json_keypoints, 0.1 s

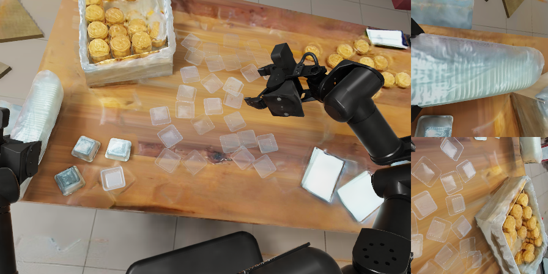R 548 -281 210, 54 48 -69, 67 -75 0, 105. L 637 357 97, 53 -33 -78, -53 -85 0, 60. Camera 204 145 990, 28 -28 -92, -39 -91 16
{"right": {"points": [482.6, -338.8, 292.1, 506.3, -234.1, 209.9, 589.2, -327.1, 209.7]}, "left": {"points": [573.5, 396.9, 191.3, 615.3, 323.4, 97.1, 657.9, 391.5, 97.1]}}

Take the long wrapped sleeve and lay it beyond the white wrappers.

{"right": {"points": [480.8, -336.3, 291.1, 499.6, -231.3, 207.9, 586.5, -320.6, 208.3]}, "left": {"points": [561.6, 393.0, 227.4, 613.6, 333.0, 135.1, 636.3, 366.4, 135.0]}}
